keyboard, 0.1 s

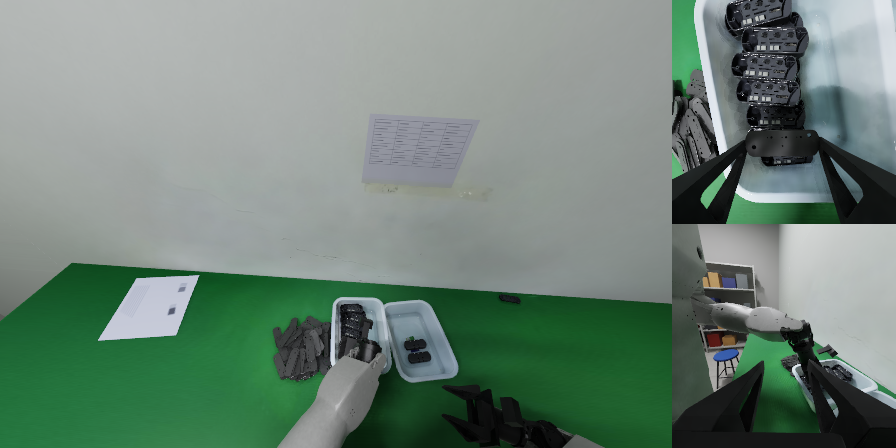R 275 662 134, -94 -13 30, 31 0 95, 54. L 87 859 320, -7 91 40, 97 16 -19, 85. Base. Camera 949, 1 65 76, 100 -2 0

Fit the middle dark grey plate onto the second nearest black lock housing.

L> a1 f1 x7
